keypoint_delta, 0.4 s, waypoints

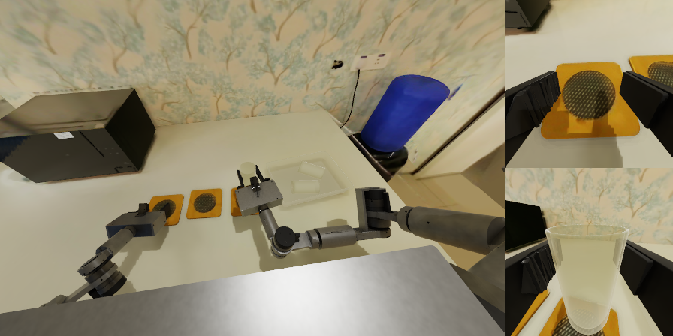R -24 511 426, -32 2 95, 95 -2 32, 62. L -391 618 332, -5 60 80, 100 1 5, 72. Base. Head -8 49. Camera 683, -1 75 66, 100 1 0

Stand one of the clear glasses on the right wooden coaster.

R497505482501495497476497496 L500500500 B500500500 E500500
